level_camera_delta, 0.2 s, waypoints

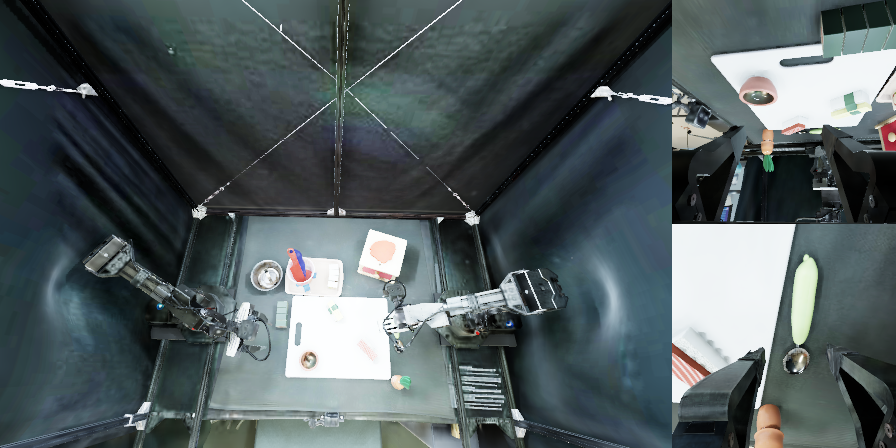R 225 1049 126, 1 100 0, 98 -1 19, 47. L -206 981 91, 70 70 -13, 19 0 98, 62. Camera 1127, 1 90 44, 100 -2 0

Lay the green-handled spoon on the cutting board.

R511503505500506499501 L500500500500500500501
